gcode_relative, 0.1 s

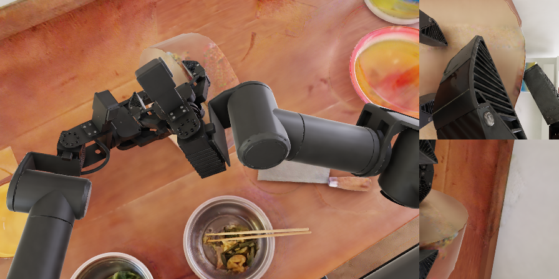R 552 42 264, 86 6 -51, 17 -97 17, 108. L 529 36 165, 26 -90 -35, -96 -28 1, 70. Camera 178 85 893, 31 -12 -94, -37 -93 0

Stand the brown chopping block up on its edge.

T1 G91 G1 X-0.5 Y2.3 Z-0.3 A0.3 B-0.2 C0.0 S107.3
T2 G91 G1 X-0.5 Y1.9 Z-0.6 A0.0 B0.0 C0.0 S69.6
